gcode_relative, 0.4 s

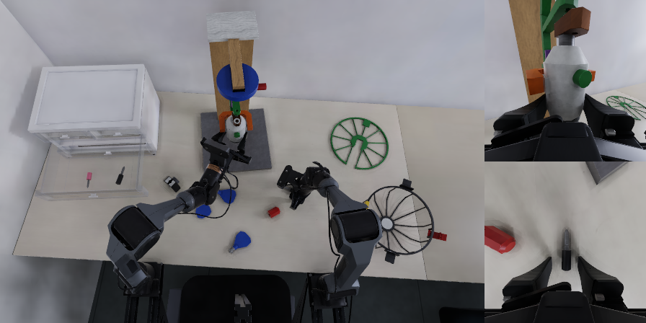R 314 -206 15, 5 10 -99, 91 -42 0, 46. L 433 26 239, 93 -36 -1, -36 -93 1, 58. Camera -6 -3 1088, 37 0 -93, 6 -100 2

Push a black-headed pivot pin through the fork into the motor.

T1 G91 G1 X0.2 Y1.0 Z-0.4 A-0.2 B0.0 C0.0 S1.1
T2 G91 G1 X0.0 Y0.0 Z0.0 A0.0 B0.0 C0.0 S16.6
